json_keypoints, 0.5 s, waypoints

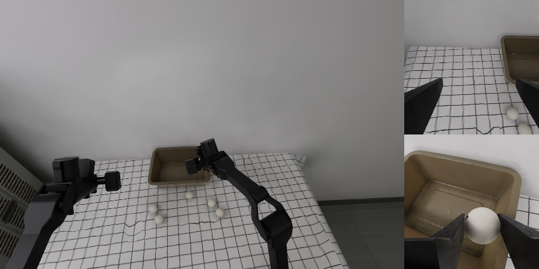R 506 -65 147, 65 32 -69, 35 -93 -11, 37. L 353 303 292, 75 2 -66, 2 -100 0, 86. Camera -43 -55 882, 70 -2 -71, -5 -100 -2
{"right": {"points": [428.9, -103.2, 230.1, 496.5, -38.2, 150.0, 516.3, -91.0, 143.9]}, "left": {"points": [262.6, 300.8, 370.6, 354.0, 249.7, 291.7, 351.6, 355.6, 291.4]}}

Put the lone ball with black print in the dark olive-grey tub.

{"right": {"points": [498.9, -5.8, 178.1, 571.5, 65.0, 108.4, 591.9, 15.5, 100.4]}}
